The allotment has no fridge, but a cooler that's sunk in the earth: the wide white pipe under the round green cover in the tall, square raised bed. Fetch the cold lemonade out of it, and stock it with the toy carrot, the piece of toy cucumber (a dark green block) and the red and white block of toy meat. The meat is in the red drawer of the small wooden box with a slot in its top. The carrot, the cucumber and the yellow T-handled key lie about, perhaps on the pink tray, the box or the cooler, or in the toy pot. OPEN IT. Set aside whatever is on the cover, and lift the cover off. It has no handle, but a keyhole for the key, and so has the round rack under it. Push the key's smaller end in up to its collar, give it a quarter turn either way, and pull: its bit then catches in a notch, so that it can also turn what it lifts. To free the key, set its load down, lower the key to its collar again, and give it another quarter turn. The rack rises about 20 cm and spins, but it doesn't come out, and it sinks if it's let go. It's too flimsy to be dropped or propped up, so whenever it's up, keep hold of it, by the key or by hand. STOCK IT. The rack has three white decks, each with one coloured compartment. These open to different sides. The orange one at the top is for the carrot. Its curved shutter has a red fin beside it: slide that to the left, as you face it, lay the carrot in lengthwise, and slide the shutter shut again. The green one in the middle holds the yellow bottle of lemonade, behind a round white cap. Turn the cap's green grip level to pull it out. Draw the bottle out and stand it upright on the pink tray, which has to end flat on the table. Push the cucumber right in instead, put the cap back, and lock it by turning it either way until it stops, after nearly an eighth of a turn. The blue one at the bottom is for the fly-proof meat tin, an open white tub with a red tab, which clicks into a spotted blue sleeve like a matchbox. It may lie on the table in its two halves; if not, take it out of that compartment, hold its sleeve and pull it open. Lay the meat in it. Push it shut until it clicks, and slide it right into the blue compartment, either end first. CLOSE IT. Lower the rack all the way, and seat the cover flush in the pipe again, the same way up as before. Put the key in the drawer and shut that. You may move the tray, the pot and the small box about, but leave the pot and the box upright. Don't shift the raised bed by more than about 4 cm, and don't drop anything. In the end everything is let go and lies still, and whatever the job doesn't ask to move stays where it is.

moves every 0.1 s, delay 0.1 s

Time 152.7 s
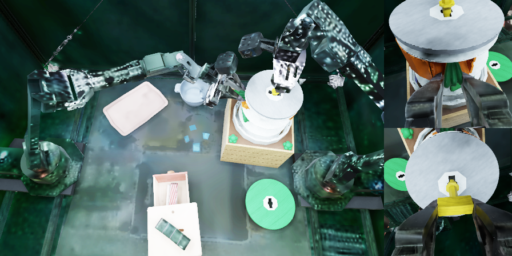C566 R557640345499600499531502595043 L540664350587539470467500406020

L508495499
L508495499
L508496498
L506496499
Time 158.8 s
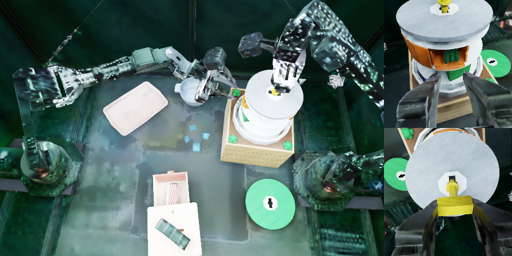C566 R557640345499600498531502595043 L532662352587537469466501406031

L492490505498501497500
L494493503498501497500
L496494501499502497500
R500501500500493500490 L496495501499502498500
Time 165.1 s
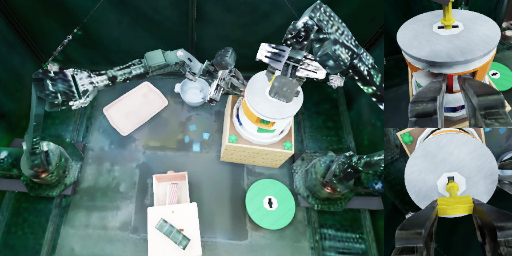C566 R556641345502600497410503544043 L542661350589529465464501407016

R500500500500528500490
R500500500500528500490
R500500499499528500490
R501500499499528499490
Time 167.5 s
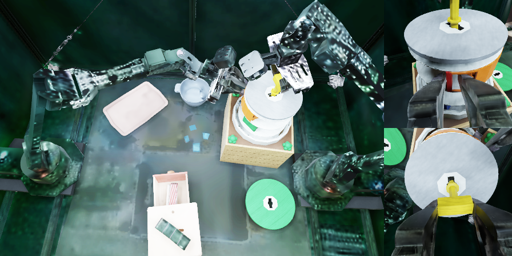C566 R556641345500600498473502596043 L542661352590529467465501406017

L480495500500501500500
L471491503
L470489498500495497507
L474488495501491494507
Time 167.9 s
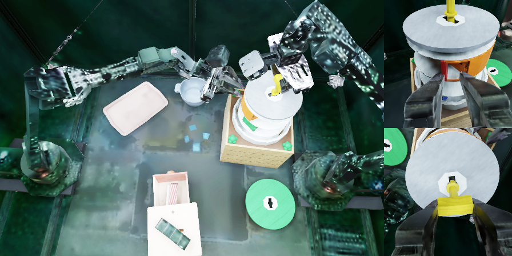C566 R556641345500600497474503596043 L535661351590528466465500406024

L482495493500485492500
L488499487499483491500
L492501486499483492500
L492502487498484493500
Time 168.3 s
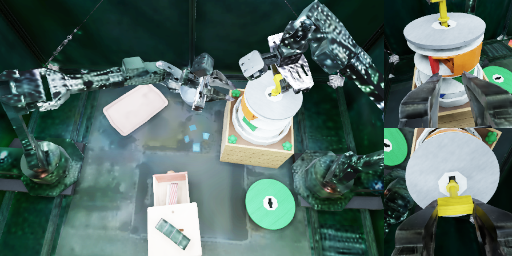C566 R556641345500600497473503596043 L531659348596519480479504402028

R500496501 L492502492497485493500
R500492500 L492503493497486494500
R500485500 L493502494497487495500
R500483501 L493503495497489496500
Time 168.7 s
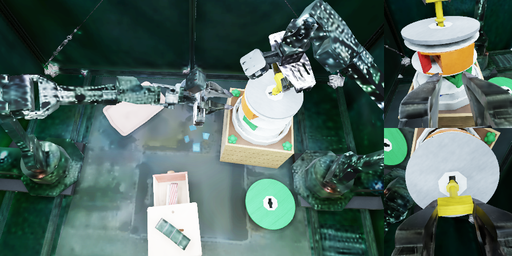C566 R556638345499600498473502596043 L529660342600509498497505400028

R500485500 L494502497497491497500
R501487501 L494502498498493497500
R500489501 L494502499499494497500
R500490500 L495500500499494497500
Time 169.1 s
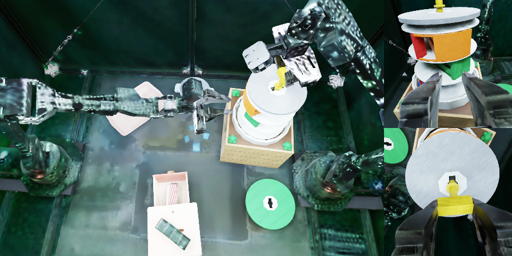C566 R557633345499600498472501596043 L528661340600506505505502400028

R501492501 L496501499499495498500
R500493501 L495500499500496498500
R501494501 L495501498501496498500
R501494501 L495501498501495498500
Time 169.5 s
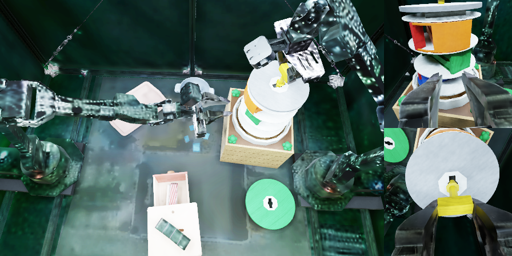C566 R557629345499600498472501596043 L528661339599503510510501401028

R500496501 L496501500501496498500
L497500501
L497501504
R501502501 L497502504
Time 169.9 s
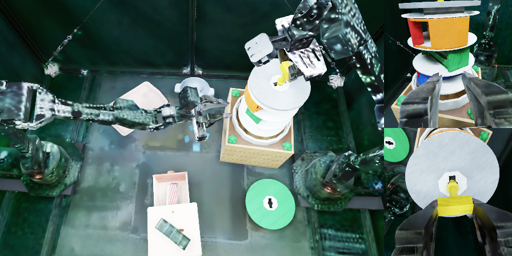C566 R557628345499600498472501596043 L527661337599501514514500401028

R501502501499512499490 L497503504
R500502502499523499490 L497501504
R501501501499537499490 L498500504
R501501501500546500490 L498500503
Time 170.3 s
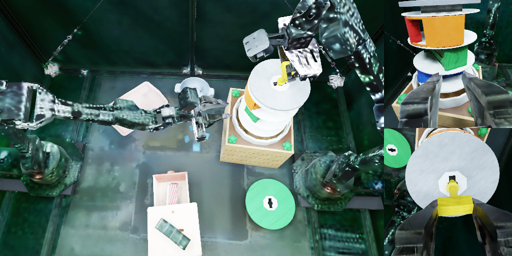C566 R557628345499600498491502600043 L527661338599501514514501401028

R501500500500550500490 L499498503
R501500500500551500490 L499499502
R501500500500551500490
R500500500500551500490
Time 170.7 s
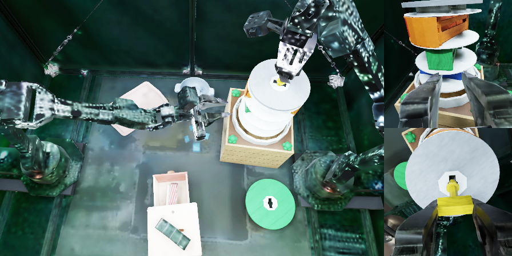C566 R557628344498600499558501581043 L527661338599501514514501401028

R500500501500551500490
R501500500500551500490
R501501500500550500490
R500501500500550500490
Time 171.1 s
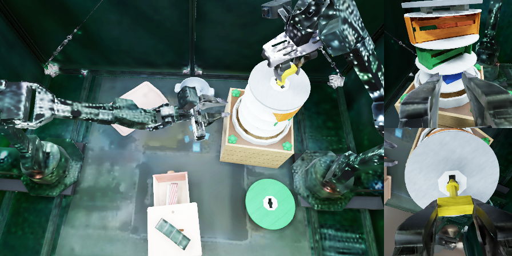C566 R557628344499600501593501536043 L527661338599501514514501401028

R500500500500551500490
R500500500500551500490
R500501499500550500490
R500501499500550501490
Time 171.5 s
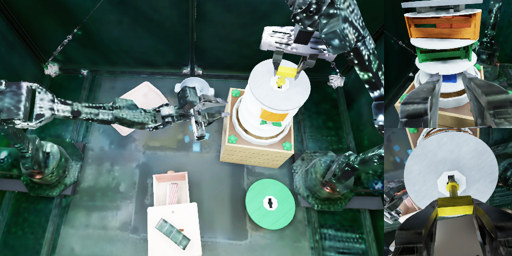C566 R557628344500600501596500471043 L527661338599501514514501401028

R500500499500550501490
R500501499501550501490
R500501499501550500490
R500501499501550500490
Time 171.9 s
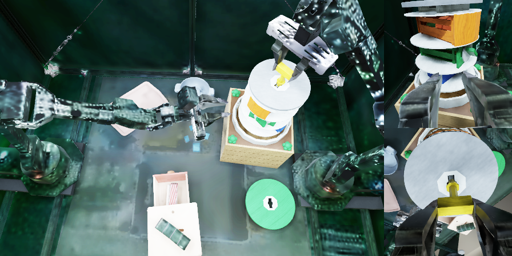C566 R556628344501600501558500419043 L527661338599501514514501401028

R501501500501550500490
R501501500501550500490
R500501500501543500490
R500501499501524501490
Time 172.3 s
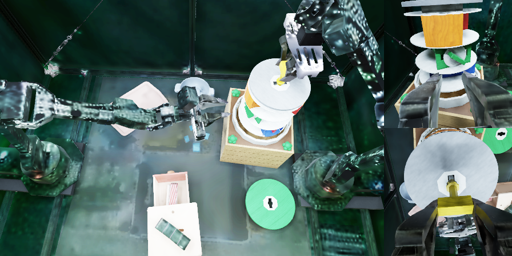C566 R556628344503600501498501400043 L527661338599501514514501401028

R500502499500509500490
hold
hold
R500502500
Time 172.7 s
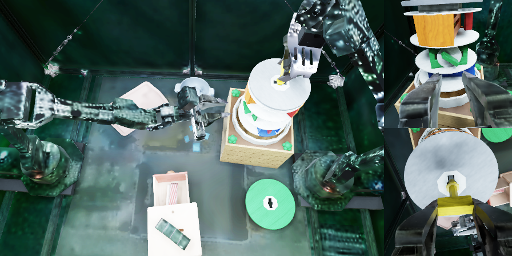C566 R556628344503600500485501401043 L527661338599501514514501401028

hold
hold
R500502499
hold
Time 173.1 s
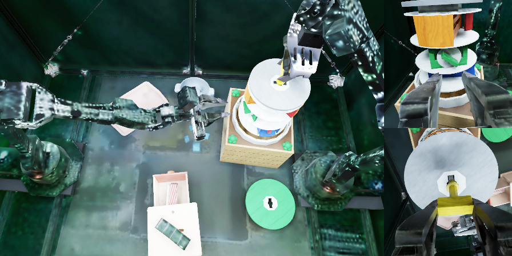C566 R556628344503600500484501401043 L527661338599501514514501401028

hold
hold
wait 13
R500500500500497500490 L500500499499499500500
R500500500500495500490 L499499499499498500500
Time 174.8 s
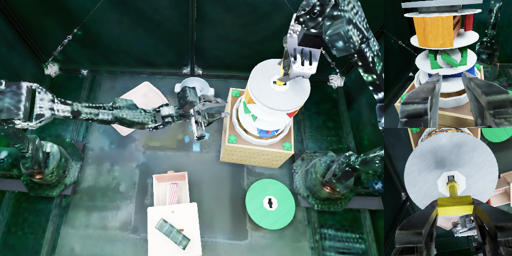C566 R556628344503600500484501401043 L527661339599501514514501401028

R500500500500496500490 L500500497500495501500
L499501494500494501500
L500500491499495500500
L500500493499496500500
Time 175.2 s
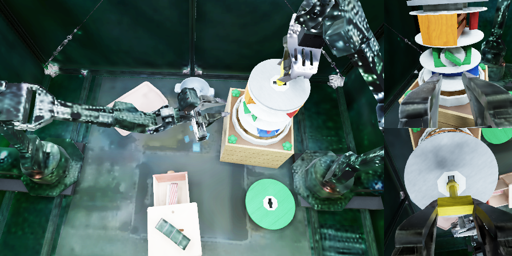C566 R556628344503600500486501401043 L526662339598502521521501402028

L500499496
L500499497
L500497498
L500499497
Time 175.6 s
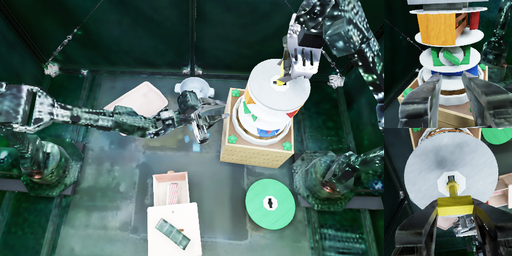C566 R556628344503600500487501401043 L526662338597502524524500403028

L500499498
L500499498
hold
hold
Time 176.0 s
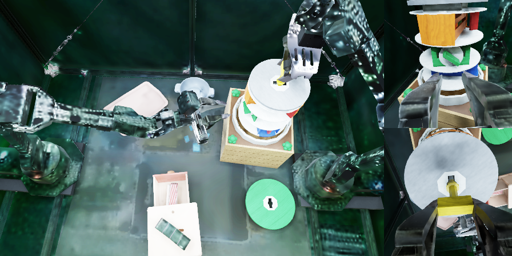C566 R556628344503600501487501401043 L526661338597502524523501403028

L500499498
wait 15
L501500501497500499500
L502500501494500498500
L504501502489500497500
L507500501485500496500
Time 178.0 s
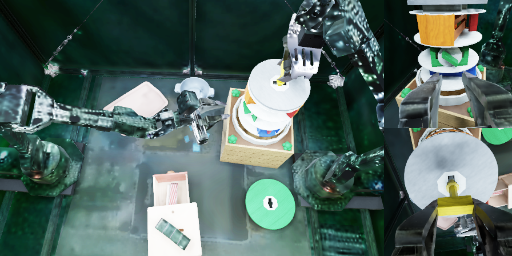C566 R556628344503600501488501401043 L526661337597502523523496403028

L509500502482500495500
L510500503481500494500
L511503503480500495500
L511504504480499495500
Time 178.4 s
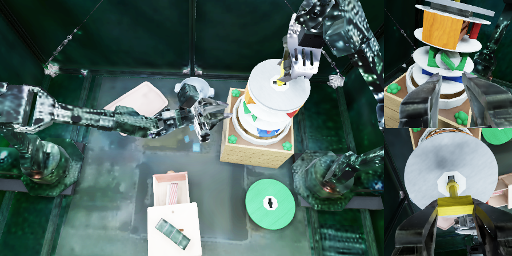C566 R556628344503600501488501401043 L528660337597501523522473406028

L511504506480499495500
L511504507480499495500
L511504506481499495500
L511503507480499495500
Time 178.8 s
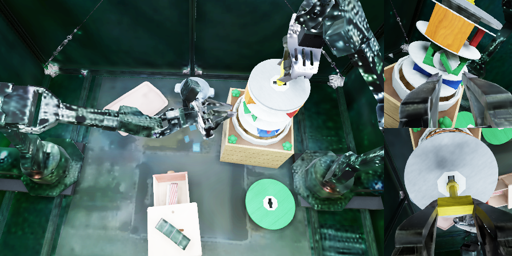C566 R556628344503600501488501401043 L531661337597501523520449416028

L511502508481499495500
L511503507482499495500
L513503508486499496500
L514503509490499498500
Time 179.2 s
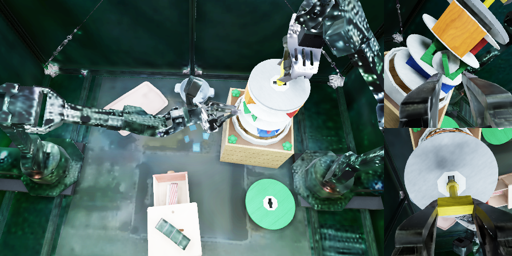C566 R556628344503600501488501401043 L533661337597501523517430431028

L511502508495499499500
L510502509
L510503508
L510503508
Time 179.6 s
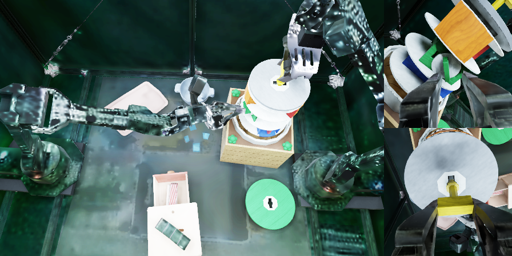C566 R556628344503600501488501401043 L537661338597501523516426435028

L510503508
L509502508
L509502508
L507501507
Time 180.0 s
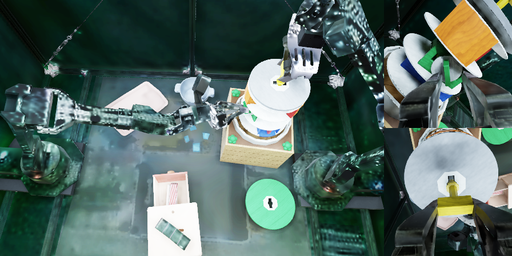C566 R556628344503600501488501401043 L539661339597501523516425436028

L505503507
L503501507
L502502506
L502501506
L502502506
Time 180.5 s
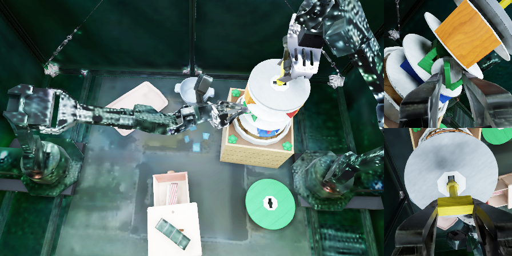C566 R556628344503600500488501401043 L540661339597501523516425436028

L502502505500499500472
L501499503500500500472
L501501500500500500485
L501500499500500500493
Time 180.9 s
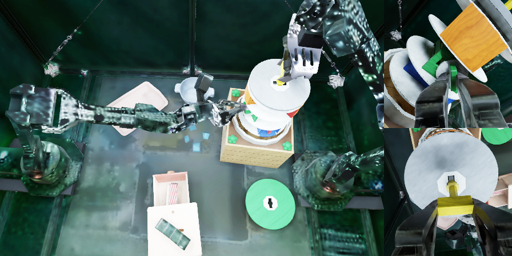C566 R556628344503600501488501401043 L541662341597502524517425436007

L500499499500500500493
L500498499500500499493
hold
hold
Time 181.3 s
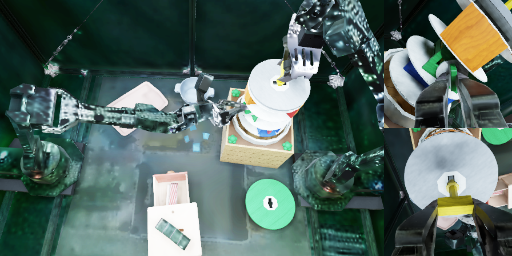C566 R556628344503600501488501401043 L541662341597502524517425436007

hold
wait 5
L500499500493500498493
L500501501485500496493
L500499500476500493493
